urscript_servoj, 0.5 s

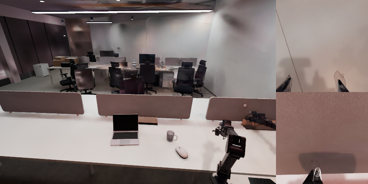R joints -6 158 146 -10 -4 -1, 738 -364 84, 91 -2 -42, -2 -100 0, 0. L joints -22 70 53 -29 1 2, 324 170 155, 61 -28 -74, -40 -92 2, 52. Camera -681 869 976, 92 7 -38, 8 -100 0
servoj([-0.1092, 2.7583, 2.5446, -0.1746, -0.0681, -0.0260]) # right
rq_move(255) # right
servoj([-0.3778, 1.2204, 0.9313, -0.4984, 0.0141, 0.0269]) # left
rq_move(106) # left

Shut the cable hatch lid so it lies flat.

servoj([-0.1096, 2.7048, 2.5035, -0.5078, -0.0722, -0.0476]) # right
servoj([-0.3688, 1.2309, 0.9352, -0.4730, -0.0168, 0.0302]) # left
rq_move(103) # left
